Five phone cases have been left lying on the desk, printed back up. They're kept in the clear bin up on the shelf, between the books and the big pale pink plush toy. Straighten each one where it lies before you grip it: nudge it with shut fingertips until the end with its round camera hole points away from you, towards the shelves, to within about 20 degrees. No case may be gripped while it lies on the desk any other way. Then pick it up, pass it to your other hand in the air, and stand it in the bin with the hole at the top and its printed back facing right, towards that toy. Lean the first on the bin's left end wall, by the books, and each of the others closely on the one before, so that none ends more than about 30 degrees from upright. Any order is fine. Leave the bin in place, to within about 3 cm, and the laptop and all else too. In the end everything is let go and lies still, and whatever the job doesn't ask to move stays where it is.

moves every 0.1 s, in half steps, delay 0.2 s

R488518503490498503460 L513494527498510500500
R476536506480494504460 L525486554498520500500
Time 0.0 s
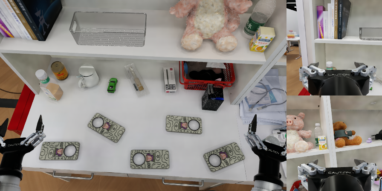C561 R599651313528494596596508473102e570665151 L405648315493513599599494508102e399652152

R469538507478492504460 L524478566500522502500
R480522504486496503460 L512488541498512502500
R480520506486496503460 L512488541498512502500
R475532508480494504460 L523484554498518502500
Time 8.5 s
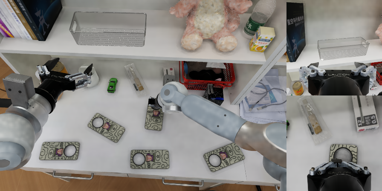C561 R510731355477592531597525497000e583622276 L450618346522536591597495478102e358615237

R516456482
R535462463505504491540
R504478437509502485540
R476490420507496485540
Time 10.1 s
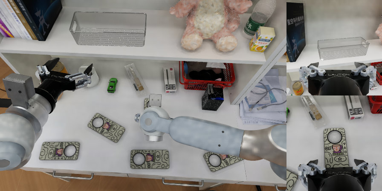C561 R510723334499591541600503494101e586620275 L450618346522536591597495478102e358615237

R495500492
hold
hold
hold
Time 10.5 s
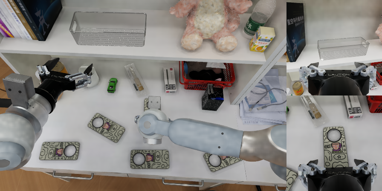C561 R510722332500591541600502494101e586620275 L450618346522536591597495478102e358615237

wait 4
R501524512500492500500
R504550522500484500500
R512556521500492498500
R510546519
R501524512500500500467
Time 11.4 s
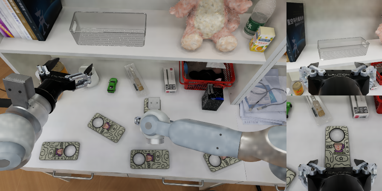C561 R510728335497591541600502501101e585621275 L450618346522536591597495478102e358615237

R504510504500500498467
R504502502500500500476
R502502502500500500490e502508496
R502502502498500500490
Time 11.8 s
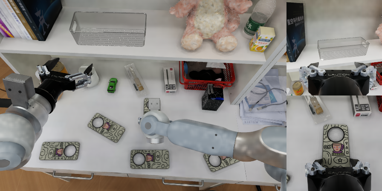C561 R511732337498591541600502501080e584624275 L450618346522536591597495478102e358615237

R504502500498500500490
R502472500
R500442500502498502490
R494430503 Le498484500
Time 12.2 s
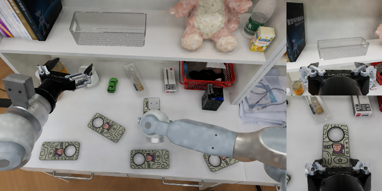C561 R511732336498591541600502501080e584623275 L450618346522536591597495478102e357615237

R484432496509492507490 L507512491495504490460e490476481
R471430491513486511490e540494476 L513524485492508483460
R471436489513486513490e540500474 L508526483492506483460
R466438485513484515490 L510528481490508481469
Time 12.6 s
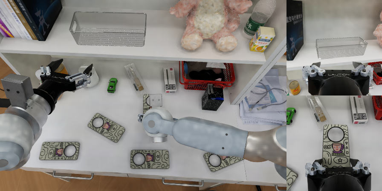C561 R510720336494589545600505505080e589619273 L451620345526537589596490476083e356613234

R464434485518482516490 L514530479490510477481
R471444489515486515490 L505524486492506483491
R471446487513484515490 L505526486491506485500
R467436487518482516490 L510532481488508479500
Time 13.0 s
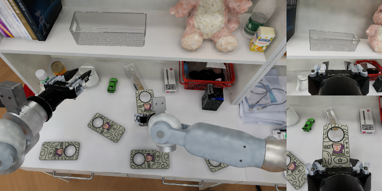C561 R504710335481584552598513516080e596618268 L454625341537537585592475471045e354608226

R475444488515486513490e529506471 L505528486490506483500
R472446484513486513490e527510471 L503530486491506485500
R466440485516482517490 L508530483490508479500
R473448488515486513490 L503528488490504483500
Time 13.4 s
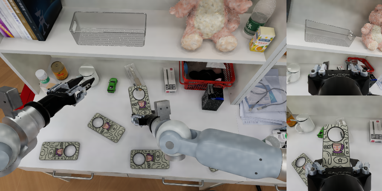C561 R498699333466574558593521529080e603616263 L457630337548537579586460467043e352602219

R475448488515486513490 L503530488490504483500
R466438483518482516490 L510530483490508479500
R479448488513486513490 L503532486491506485500
R475448486513486513490 L501530488490506483500
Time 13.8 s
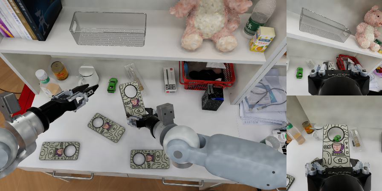C561 R491688331451563560587526543080e608616257 L460635333558535574577446465043e352599215

R469436489517484514490e518510472 L506530483490508477500
R475446490515486513490e514512477 L501530488490504483500
R475448488515486513490 L503532488491504485500
R473442486515484515490 L507528485490508481500
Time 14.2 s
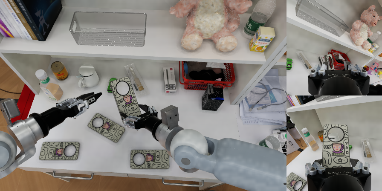C561 R485678329439551560579529555080e612616253 L462641330567531567566433465043e352596214

R477448488513486513490 L505530487490506483500
R492472497509494505490 L511524507495502492500
R498490500 L518516520
R500496500 L520508522
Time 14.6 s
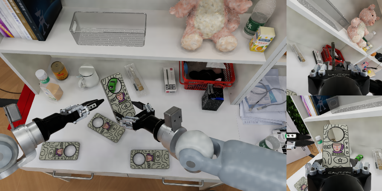C561 R480669327429540558570530565080e614616250 L464646327574526562556425466043e352597215

R500496500 L509500515
R500496500 L507500511
R500496502 L507502513
R500496502 L511502515
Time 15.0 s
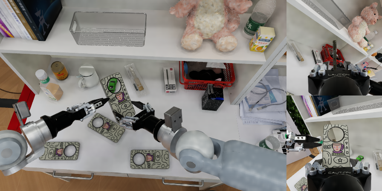C561 R479668327429540558570530565080e614616249 L468648330574527562556424466043e352603219

L509502515
L509502513
L507502513
L505500510
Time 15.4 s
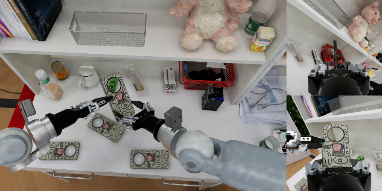C561 R479668327429539558570529565080e614616249 L470649332574527562556424466043e353607222

L501498508500498500460
L499496506500498500460
L500496504502500500469
L500496502502500500488
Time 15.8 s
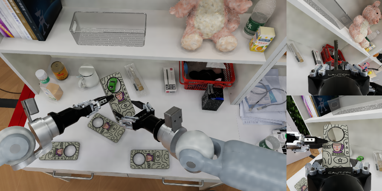C561 R479668327429539558570529565080e614616249 L471650333573527562556424467022e353609223

L500496502502500498491
L500496502500500498491
L500498500500500500491
hold
